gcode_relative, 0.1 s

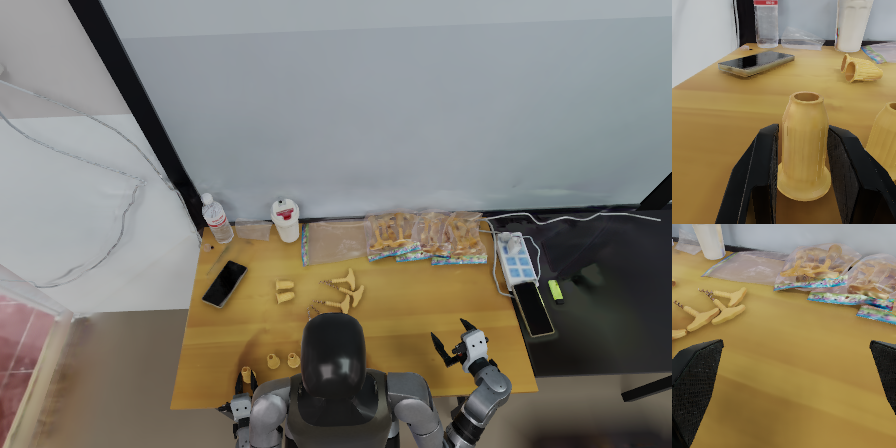R 170 -277 181, 89 38 -26, 39 -92 -2, 82. L 105 250 60, 99 15 -4, 15 -99 0, 24. Camera -163 -10 1152, 57 1 -82, -2 -100 -2

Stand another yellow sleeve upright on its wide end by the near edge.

T2 G91 G1 X-1.2 Y-0.3 Z-1.5 A0.2 B-0.3 C0.2 S13.7
